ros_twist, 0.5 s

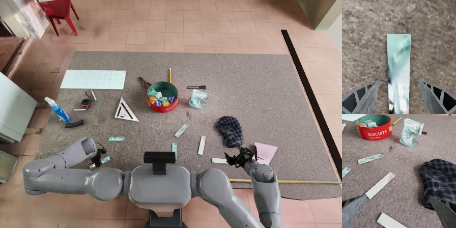R 249 -389 207, 73 33 -59, 40 -92 -2, 82. L 230 430 25, 0 0 -100, -89 -45 0, 49. Camera -151 -35 1303, 50 0 -86, 1 -100 1

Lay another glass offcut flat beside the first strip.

right_twist: {linear: {x: 0.000, y: 0.000, z: 0.000}, angular: {x: 0.00, y: 0.00, z: 0.00}}
right_gripper: {position: 0.082}
left_twist: {linear: {x: 0.001, y: 0.003, z: -0.008}, angular: {x: 0.00, y: 0.00, z: -0.01}}
left_gripper: {position: 0.043}
